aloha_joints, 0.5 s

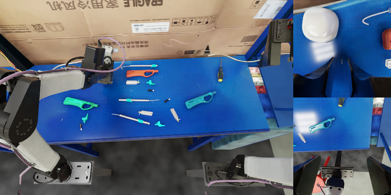R joints -10 85 110 -87 -5 -9, 274 -350 320, 48 0 -88, 0 -100 0, 87. L joints -18 108 56 1 -4 -6, 408 185 18, 63 -13 -77, -19 -98 0, 24. Camera 0 -5 702, 41 2 -91, 1 -100 -1
[-0.320, 1.877, 0.980, 0.012, -0.078, -0.098, 0.28, -0.180, 1.481, 1.916, -1.513, -0.090, -0.156, 1.00]

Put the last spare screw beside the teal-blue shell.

[-0.318, 1.886, 0.979, -0.003, -0.075, -0.096, 0.12, -0.180, 1.481, 1.916, -1.513, -0.090, -0.156, 1.00]
